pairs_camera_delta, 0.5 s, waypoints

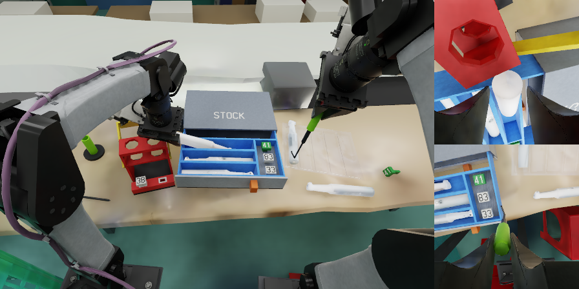R 211 -68 466, 2 13 99, 98 20 -4, 17. L -113 -23 635, -11 42 90, 12 -89 43, 43. Camera 628, 2 -64 -77

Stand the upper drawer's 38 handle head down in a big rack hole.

R: position x=+0 y=+0 z=+0 rotation rx=+0.0 ry=+0.0 rz=-0.1 grip=-17 | L: position x=+1 y=-3 z=-2 rotation rx=+0.4 ry=+0.0 rz=-0.1 grip=-43
